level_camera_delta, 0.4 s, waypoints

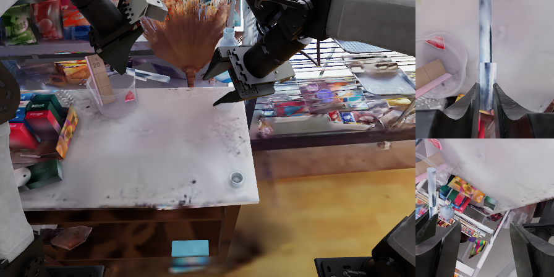R 21 355 412, -48 84 27, 35 47 -81, 55. L -181 348 478, 35 92 15, 36 2 -93, 14. Camera 546, 1 78 62, 100 -2 0

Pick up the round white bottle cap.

R516557463494488471499 L442496516506516531486
